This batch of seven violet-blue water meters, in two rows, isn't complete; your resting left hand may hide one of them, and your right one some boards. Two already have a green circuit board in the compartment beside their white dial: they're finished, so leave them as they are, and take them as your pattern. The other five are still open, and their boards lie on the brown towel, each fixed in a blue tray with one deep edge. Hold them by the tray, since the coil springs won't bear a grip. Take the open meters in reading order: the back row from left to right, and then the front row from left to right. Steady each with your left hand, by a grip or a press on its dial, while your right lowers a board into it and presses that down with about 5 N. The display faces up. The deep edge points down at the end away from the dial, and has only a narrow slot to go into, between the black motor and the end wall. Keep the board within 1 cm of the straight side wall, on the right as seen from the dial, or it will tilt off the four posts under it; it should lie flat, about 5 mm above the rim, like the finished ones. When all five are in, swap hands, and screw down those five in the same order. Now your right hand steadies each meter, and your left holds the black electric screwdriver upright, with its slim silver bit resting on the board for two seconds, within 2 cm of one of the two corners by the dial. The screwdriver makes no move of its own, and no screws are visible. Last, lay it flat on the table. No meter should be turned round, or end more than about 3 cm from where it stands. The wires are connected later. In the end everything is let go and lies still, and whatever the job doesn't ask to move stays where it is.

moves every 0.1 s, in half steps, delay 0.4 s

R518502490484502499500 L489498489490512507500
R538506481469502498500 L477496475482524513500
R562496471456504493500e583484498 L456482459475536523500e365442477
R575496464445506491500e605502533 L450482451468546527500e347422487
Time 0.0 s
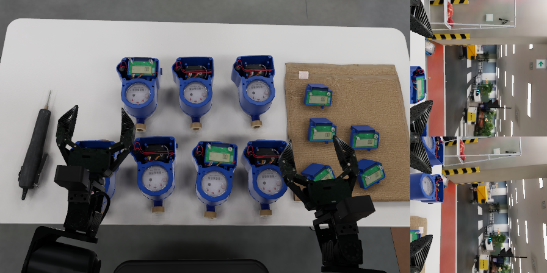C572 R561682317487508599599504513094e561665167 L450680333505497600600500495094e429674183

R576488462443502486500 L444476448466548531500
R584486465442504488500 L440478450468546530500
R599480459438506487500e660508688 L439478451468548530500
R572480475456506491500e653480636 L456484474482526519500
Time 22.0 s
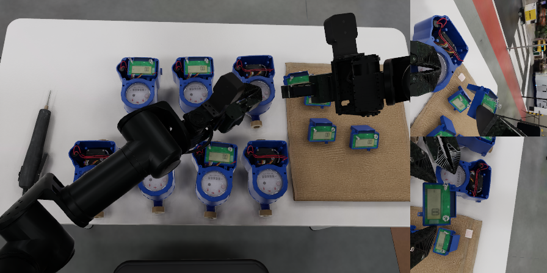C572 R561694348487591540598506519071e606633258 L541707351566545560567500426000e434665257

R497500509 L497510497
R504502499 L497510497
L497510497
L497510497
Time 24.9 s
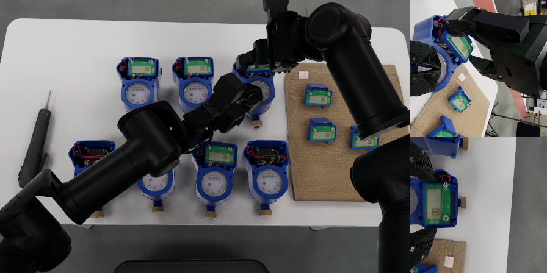C572 R541708367497595531600501509071e573628281 L541707351566545560567500425000e433664258

L496510496
L496510496
L497510497
L497510497
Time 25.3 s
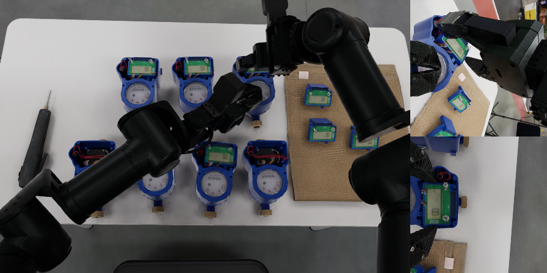C572 R541712367497595531600500509071e573629281 L541707351566545560567500425000e433664258

L496510496
L496510496
L497510497
L497510497
L496510496
L496510496
R500500500499500501514 L497510497
R500500500500500500509 L497510497
R500494503500500500507 L496510496
R499492501 L496510496
R501478504500500500494 L497510497
R500466506501500499494 L497510497
R502470510503502500474 L496510496
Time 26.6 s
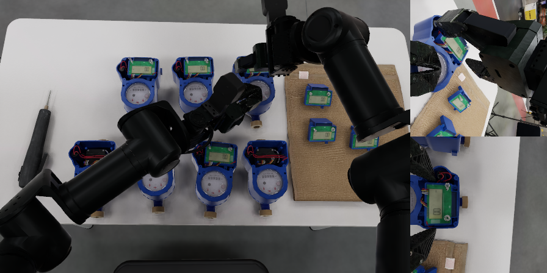C572 R541712366497595530600501509078e573628281 L541707351566545560567500425000e433664258

R500488508501502501477 L496510496
R506504503500502500482 L497510497
R506512500500500500493 L497510497
R504516496 L496510496
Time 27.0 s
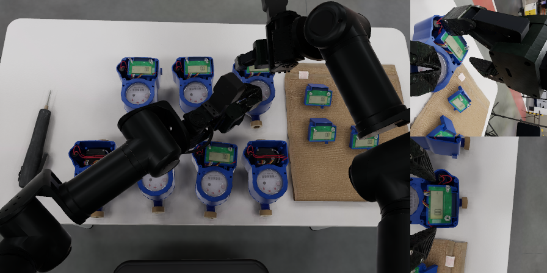C572 R541708367497595530600500509073e573627281 L541707351566545560567500425000e433664258

R507516493 L496510496
R508510497 L497510497
R508508497 L497510497
R508508497 L496510496
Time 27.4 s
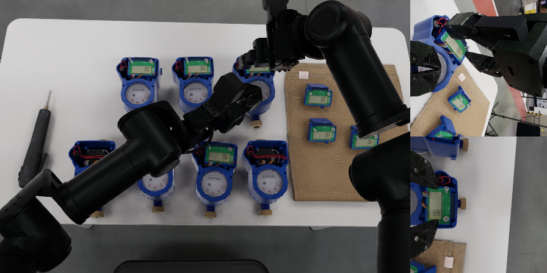C572 R540708367496595530600501509053e573627281 L541707351566545560567500425000e433664258

R508508497 L496510496
R508508497 L496510496
R508508497 L496510496
R507508496 L496510496
